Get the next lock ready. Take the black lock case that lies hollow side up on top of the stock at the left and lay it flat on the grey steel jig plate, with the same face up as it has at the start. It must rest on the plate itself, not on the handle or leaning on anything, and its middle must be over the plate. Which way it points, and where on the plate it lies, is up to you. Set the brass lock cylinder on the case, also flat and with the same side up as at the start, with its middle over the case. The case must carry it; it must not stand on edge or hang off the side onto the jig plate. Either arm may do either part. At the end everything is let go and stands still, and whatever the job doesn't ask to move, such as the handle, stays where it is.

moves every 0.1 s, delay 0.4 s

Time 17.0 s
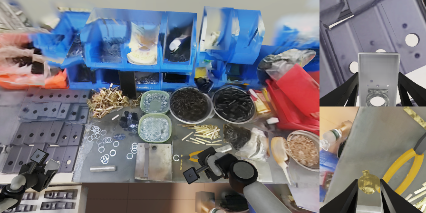C561 R545679279500600500455500589029e569584204 L386686280510587548591511461052e377588191

R502495500500498500490 L526483501498503502490
R501496500500497500490 L535492501498504500490
R502496501500497500490 L541495504498504500490
R504496501500497500490 L540496503498503500490
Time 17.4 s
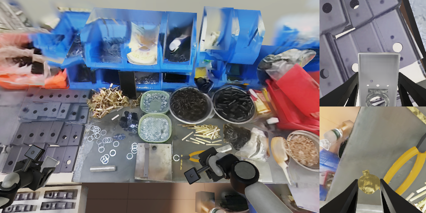C561 R546679279500600500455500589029e569583204 L390674280511587547591510460052e376581190

R504496502501496499490 L541495503498504500490
R506497501501496499490 L540495503498504500490
R507498501500497499490 L540495504498504500490
R508498502501498499490 L541496503498504500490
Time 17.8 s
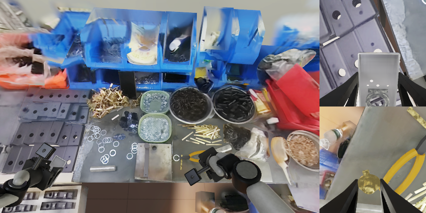C561 R545678278499600499452500588029e569583204 L401672280511590543589510456052e377581192

R507497502501497499490 L541496503498504500490
R505497502501497499490 L541496503498504500490
R506497503501497499490 L540495503498504500490
R506497503 L539495503498504500490
